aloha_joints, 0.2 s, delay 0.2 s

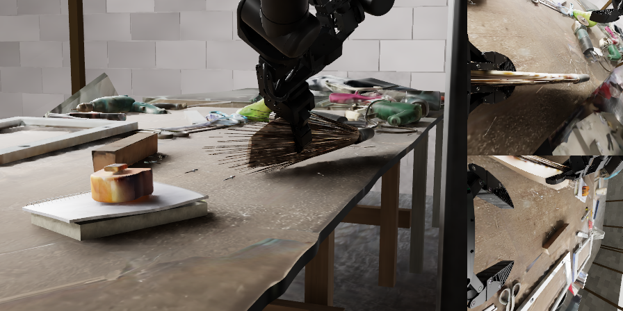R joints 42 -73 21 -79 -28 -46 13, 225 -377 175, 55 61 -57, 81 -57 17, 101. L joints -29 36 -97 -93 -20 6 -12, 153 -62 51, 0 -71 -71, -79 44 -44, 19. Camera -23 1308 243, 21 -96 -16, -98 -21 0
[-0.502, 0.635, -1.701, -1.629, -0.350, 0.103, -0.208, 0.18, 0.737, -1.275, 0.364, -1.387, -0.492, -0.807, 0.235, 0.96]

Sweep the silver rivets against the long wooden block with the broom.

[-0.500, 0.634, -1.703, -1.628, -0.351, 0.100, -0.206, 0.00, 0.737, -1.275, 0.364, -1.387, -0.492, -0.807, 0.235, 0.95]
